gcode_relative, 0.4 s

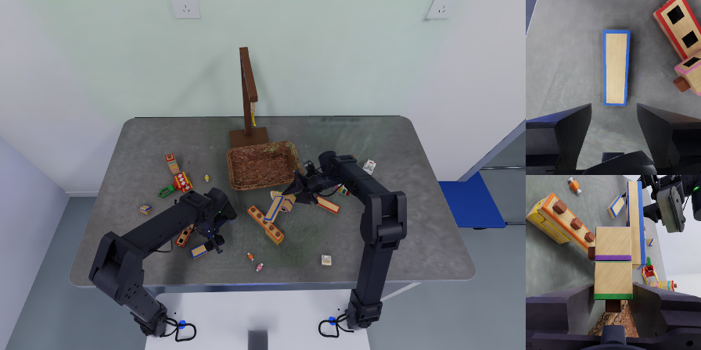R 372 -108 127, -10 87 -49, 26 50 83, 31. L 248 151 60, -1 -1 -100, 88 47 -1, 45. Camera -92 -8 955, 56 -2 -83, -3 -100 1

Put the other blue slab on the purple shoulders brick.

T1 G91 G1 X-0.7 Y0.0 Z-0.5 A0.0 B0.3 C0.0 S0.4
T2 G91 G1 X0.0 Y2.1 Z-21.8 A0.7 B-0.4 C-1.1 S46.3
